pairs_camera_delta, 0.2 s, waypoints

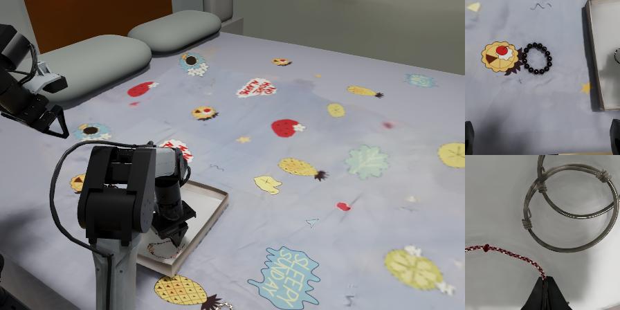R -142 216 902, 3 84 54, 79 -35 51, 2. L -418 -64 826, 25 51 82, 85 29 -44, 98. Camera 976, 0 -82 -57

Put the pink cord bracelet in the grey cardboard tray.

R: position x=+0 y=-3 z=+0 rotation rx=-0.2 ry=+0.3 rz=-0.4 grip=+7 | L: position x=+16 y=+14 z=+5 rotation rx=-1.6 ry=+0.2 rz=+1.5
